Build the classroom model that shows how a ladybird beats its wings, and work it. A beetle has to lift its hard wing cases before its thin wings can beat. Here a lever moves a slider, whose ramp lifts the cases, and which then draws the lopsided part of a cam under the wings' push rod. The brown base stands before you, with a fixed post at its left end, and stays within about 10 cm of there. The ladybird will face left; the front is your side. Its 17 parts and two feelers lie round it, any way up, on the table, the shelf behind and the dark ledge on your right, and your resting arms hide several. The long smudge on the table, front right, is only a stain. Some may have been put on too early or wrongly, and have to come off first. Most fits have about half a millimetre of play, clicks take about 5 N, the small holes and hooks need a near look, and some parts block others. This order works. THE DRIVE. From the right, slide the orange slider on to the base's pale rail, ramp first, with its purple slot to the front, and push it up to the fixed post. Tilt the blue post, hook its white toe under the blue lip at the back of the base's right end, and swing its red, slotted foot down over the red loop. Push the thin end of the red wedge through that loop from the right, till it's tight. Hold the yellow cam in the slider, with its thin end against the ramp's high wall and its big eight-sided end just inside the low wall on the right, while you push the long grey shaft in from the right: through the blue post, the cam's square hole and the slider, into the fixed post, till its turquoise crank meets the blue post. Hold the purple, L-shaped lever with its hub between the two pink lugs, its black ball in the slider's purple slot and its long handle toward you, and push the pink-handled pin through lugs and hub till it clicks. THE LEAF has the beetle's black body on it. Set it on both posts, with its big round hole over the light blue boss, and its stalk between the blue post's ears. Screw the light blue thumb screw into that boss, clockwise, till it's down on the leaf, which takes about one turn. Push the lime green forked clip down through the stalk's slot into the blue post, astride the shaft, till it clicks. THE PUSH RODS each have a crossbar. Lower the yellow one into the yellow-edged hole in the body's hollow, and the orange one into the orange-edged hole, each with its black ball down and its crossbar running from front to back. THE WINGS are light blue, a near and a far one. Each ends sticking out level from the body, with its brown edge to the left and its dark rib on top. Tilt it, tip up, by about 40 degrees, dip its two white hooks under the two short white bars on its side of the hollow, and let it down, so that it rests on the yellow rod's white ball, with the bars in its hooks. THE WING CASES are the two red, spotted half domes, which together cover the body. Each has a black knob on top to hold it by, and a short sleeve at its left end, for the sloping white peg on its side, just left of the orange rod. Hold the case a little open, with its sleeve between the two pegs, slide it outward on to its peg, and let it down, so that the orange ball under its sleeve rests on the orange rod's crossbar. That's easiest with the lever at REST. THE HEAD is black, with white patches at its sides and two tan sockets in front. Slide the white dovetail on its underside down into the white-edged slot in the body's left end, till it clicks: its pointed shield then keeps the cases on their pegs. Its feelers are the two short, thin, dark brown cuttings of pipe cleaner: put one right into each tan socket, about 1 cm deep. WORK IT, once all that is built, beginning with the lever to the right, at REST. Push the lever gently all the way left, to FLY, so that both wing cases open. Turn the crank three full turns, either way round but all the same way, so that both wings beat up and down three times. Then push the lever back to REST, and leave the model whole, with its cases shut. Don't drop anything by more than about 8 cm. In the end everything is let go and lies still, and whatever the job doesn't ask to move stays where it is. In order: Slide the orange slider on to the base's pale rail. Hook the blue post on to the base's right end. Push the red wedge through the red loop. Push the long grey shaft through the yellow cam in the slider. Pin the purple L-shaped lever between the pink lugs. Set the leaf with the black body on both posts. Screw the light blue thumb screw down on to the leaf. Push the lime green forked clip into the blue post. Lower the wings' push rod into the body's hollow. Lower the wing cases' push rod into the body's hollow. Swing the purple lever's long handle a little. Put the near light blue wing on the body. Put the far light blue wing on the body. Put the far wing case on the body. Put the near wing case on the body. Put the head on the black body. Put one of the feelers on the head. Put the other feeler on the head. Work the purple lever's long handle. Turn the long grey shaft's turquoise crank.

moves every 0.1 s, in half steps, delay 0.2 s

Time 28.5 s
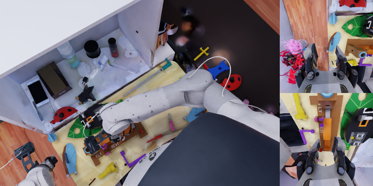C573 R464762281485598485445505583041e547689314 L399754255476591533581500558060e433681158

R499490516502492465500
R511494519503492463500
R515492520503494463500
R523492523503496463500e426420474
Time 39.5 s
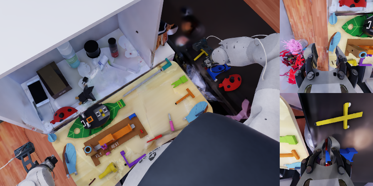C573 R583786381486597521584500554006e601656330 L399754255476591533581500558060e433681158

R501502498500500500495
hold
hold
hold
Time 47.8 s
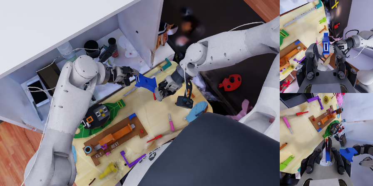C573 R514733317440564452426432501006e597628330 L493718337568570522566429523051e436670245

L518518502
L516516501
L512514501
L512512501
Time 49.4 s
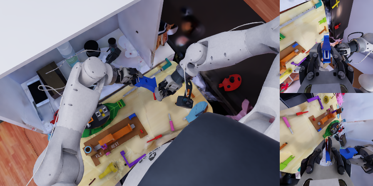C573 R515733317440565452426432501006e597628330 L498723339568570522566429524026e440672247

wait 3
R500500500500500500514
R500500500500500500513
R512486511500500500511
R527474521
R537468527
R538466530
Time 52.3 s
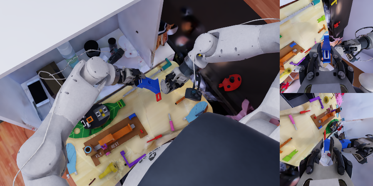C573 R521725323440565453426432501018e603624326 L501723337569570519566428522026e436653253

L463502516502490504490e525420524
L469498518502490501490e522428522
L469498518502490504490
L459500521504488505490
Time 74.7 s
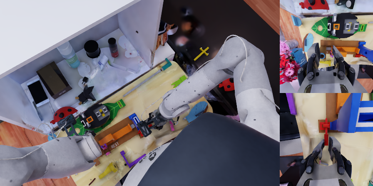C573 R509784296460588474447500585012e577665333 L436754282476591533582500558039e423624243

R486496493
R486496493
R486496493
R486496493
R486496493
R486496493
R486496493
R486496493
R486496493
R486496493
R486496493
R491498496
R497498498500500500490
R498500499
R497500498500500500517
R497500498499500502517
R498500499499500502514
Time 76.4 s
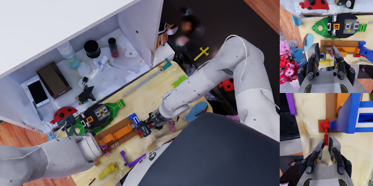C573 R509784296460588475447501585013e577665333 L436754282476591533582500558039e423624243

R502500501
hold
hold
hold
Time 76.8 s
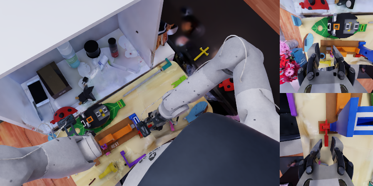C573 R508784296460588474447501585027e577665333 L436754282476591533582500558039e423624243

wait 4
R507484504 L507498486502510501500
R515468510 L514496471504522501500
R521452519504498493500 L517500456506530499500
R522442524508498488500 L516500455506534499500
R504448544511498483500 L514502454503532499500
R496462560514496478500 L513504456503530499500
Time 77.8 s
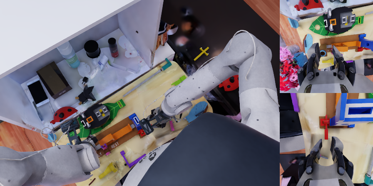C573 R512778299463590476446501584027e580660334 L439754278483589541591498542039e423623243

R487474552513496484500e485480504 L508504467503520499500
R482480555513496487509e483488503 L507504468500518500500
R484486564513498484509 L512504467503522499500
R477484574513498484506 L512506465503524499500
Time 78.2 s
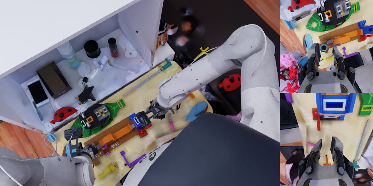C573 R512771309476596483445501583029e579653336 L442754271492588547597496524039e423623242

R476488575513498484500 L511510462501524498533
R476492575513498484500 L513510463503524499533
R477492574513498484500 L513508463503522499522
R477496574513498484500 L513510463500522500505
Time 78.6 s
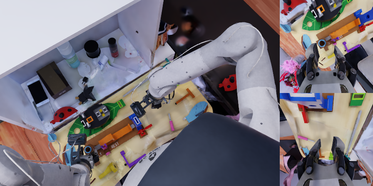C573 R510769323488599490443501582035e572651336 L445755265501586550600495507058e423624243

R476498575511496483500e456514494 L512512465503524499500
R475500573511498483500e455520492 L512512465503524499500
R477508571514498483500 L509514465502524501500
R478512569515498481500 L509514468503526499500
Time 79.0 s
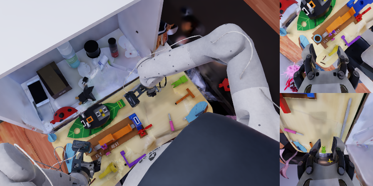C573 R506768338501600498442502581035e562651335 L448756259510585552599495489071e424627245

R481512564513498480500 L508514470503524499500
R489524560516498477500 L509518465504526501500
R494536556518496473500 L514520464504534501500
R502548533511498483500 L514524461504536501500
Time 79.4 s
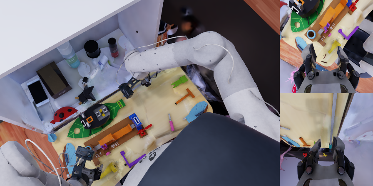C573 R502770352514599508440502580035e551656331 L450758253521583552596494471071e425632246

R509554516504500493500 L512526467506536502500
R511536505 L514530468504534501500
R502514497 L515530474506536499500
R497500498 L514532478506536499500
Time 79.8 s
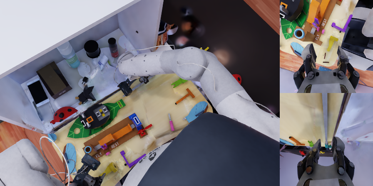C573 R503779358524596515440503580035e541665326 L454762246534581549585496448071e427640249

R497500498 L513536484504536501500
R497500498 L516538491507534500500
R497500498 L514536497507530500500e513536502
R497500498 L509528497503522499500
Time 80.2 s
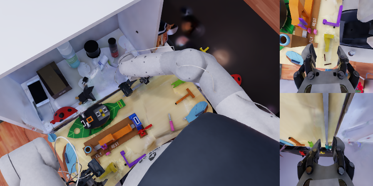C573 R504779358524596515440503580035e541666325 L457769242546578542569498428071e431648251

L508522506502512501500
L510518507
L511516505
L511514505
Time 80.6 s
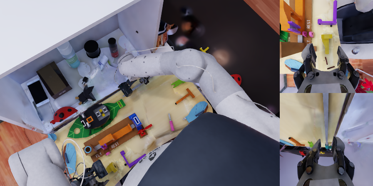C573 R503779358524596515440503580035e541666325 L459774242551577537559500419071e433653251

L511512505
L511512505
L510512507
L508508506
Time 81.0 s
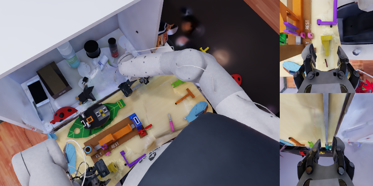C573 R503779358524596515440503580035e541666325 L461776243551577537559500419071e434655251

L505504503
L504502501
hold
hold
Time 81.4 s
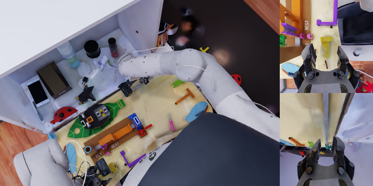C573 R503779358524596515440503580035e541666325 L462777244551577537559500419071e434656251

R503516502
R507528504
R509526501
R509522501
R508520503
R509520504
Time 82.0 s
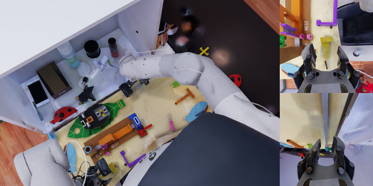C573 R504784358524596515440503580035e540669323 L462778244551577537559500419071e434656251

R508516503
R506512502
R506512502
R508514503
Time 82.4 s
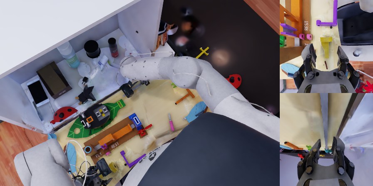C573 R504787359524596515440503580035e539672322 L462778244551577537559500419071e434656251

R508514503
R506510502
R503504502
R502500501501500498465
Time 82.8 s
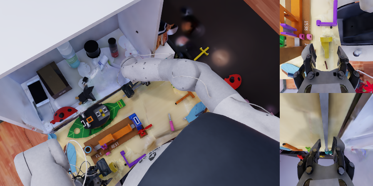C573 R505789359524596515440503580035e539674320 L462778244551577537559500419071e434656251

R502500501503500499465
R503502499500500500477
R506502499500500500491
R504500501500500500491
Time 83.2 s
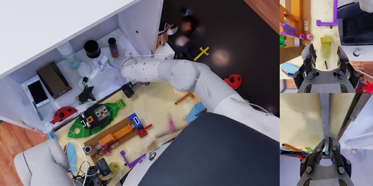C573 R505789359524596516439502580010e539675320 L462778244551577537559500419071e434656251

R503500502500500500491
hold
hold
hold
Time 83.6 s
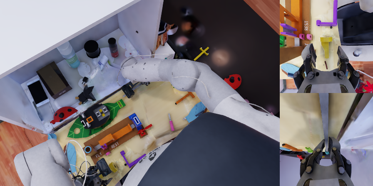C573 R505789359524596515439502580010e539674321 L462778244551577537559500419071e434656251

hold
R502484501
R500468500
R502450494
R504444483
R516466465
R520490456
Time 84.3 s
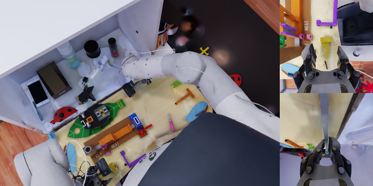C573 R507783359524596515440503580010e542668325 L462778244551577537559500419071e434656251

R524504453497500498491
R519502465
R509500479e519502508
R504508491e512512501
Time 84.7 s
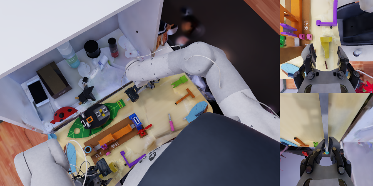C573 R512781351525596515440503580010e548663329 L462778244551577537559500419071e434656251

R499516494
R496518495
R494516498
R495514497
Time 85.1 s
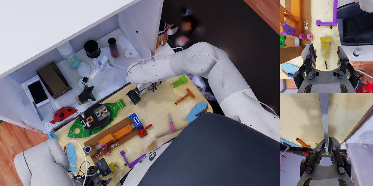C573 R513783349525596515440504580010e549665329 L462778244551577537559500419071e434656251

R497514498
R495514497
R497510498
R496504499
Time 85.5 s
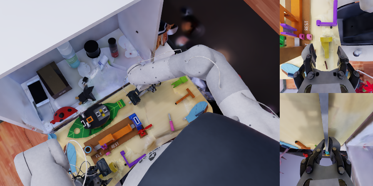C573 R513786349525596515440503580010e548667328 L462778244551577537559500419071e434656251

R496500499
R494498498
R494498498
R494498498
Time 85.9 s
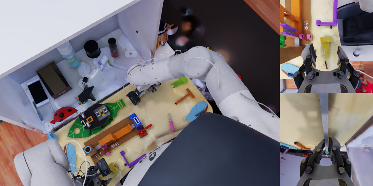C573 R513787349525596515440503580010e548668328 L462778244551577537559500419071e434656251

R497500498
R498500499
hold
R498504499
R498508499
R500512500
R500512500
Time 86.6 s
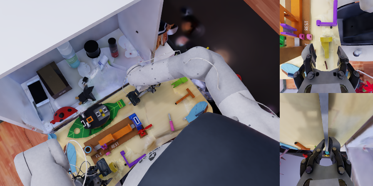C573 R513787349525596515440503580010e548668327 L462778244551577537559500419071e434656251

R500508500
hold
hold
hold
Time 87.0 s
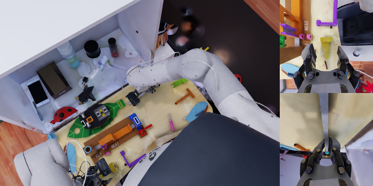C573 R512789349525596515440503580010e547670327 L462778244551577537559500419071e434656251

R502502501500502500517
R502500501500502500517
R500500500499500502514
hold
hold
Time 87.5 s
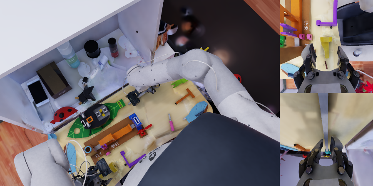C573 R512789349525596515440503580024e547670327 L462778244551577537559500419071e434656251

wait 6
R497482498
R492464494
R493450486501508503500
R497448476498516506500
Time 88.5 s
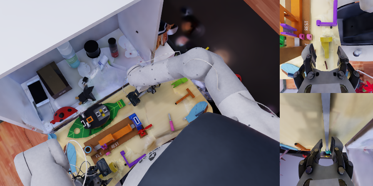C573 R512787348525596514440504580025e548668328 L462778244551577537559500419071e434656251

R504464479493524510500
R507478483493530514500
R512488489493534514500
R513488487493534514500e557502512
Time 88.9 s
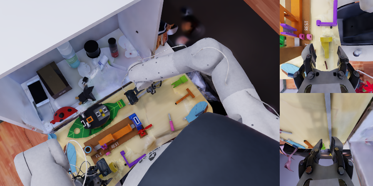C573 R512779345521597509451503587025e554662331 L462778244551577537559500419071e434656251

R513488492494536513500e558504510
R515490488494536513500
R516492491495536511500
R517490492495536511500
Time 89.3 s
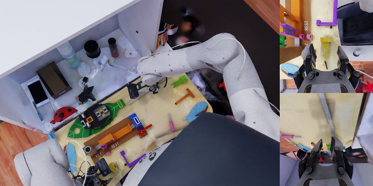C573 R515777343512599500475503597025e565661334 L462778244551577537559500419071e434656251

R515490496497536512500
R517490497497536512500
R518490498495536511500
R519490501496536509500
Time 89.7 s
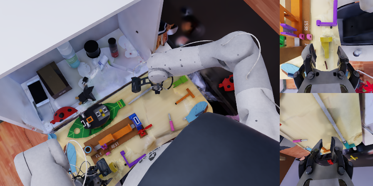C573 R519775342503600495500505600025e575661334 L462778244551577537559500419071e434656251

R521492502499536509523
R521492502499536509523e557510487
R522494503496536509515e555512486
R521494502494538508500
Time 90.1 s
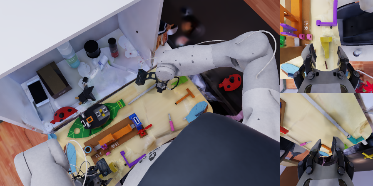C573 R523773343494600494526507596039e585660334 L462778244551577537559500419071e434656251

R521494504497538508500
R522494507498536506500
R522496507498534503500
R517496507498528503500
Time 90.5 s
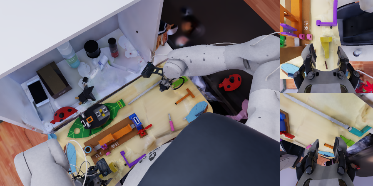C573 R527771344487599495550511586047e595661331 L462778244551577537559500419071e434656251

R514496504498522503500
R514498504498522503500
R511498505499522502500
R513498506499520502500
